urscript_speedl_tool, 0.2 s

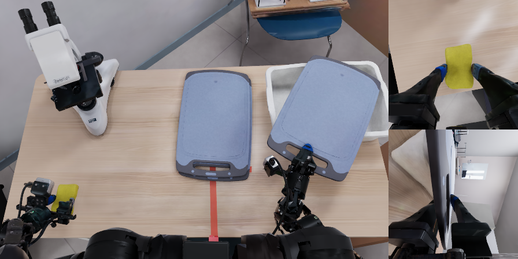R 270 859 316, 40 14 91, 5 -99 13, 8. L -435 907 187, 11 81 58, 99 -1 -17, 51. Camera 994, -5 91 40, 100 6 0

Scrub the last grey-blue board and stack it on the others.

speedl(in_tool([-0.003, 0.204, -0.029, -0.17, -0.01, 0.05]), a=5) # right
rq_move(255) # right
speedl(in_tool([0.000, 0.000, 0.000, 0.00, 0.00, 0.00]), a=5) # left
rq_move(228) # left
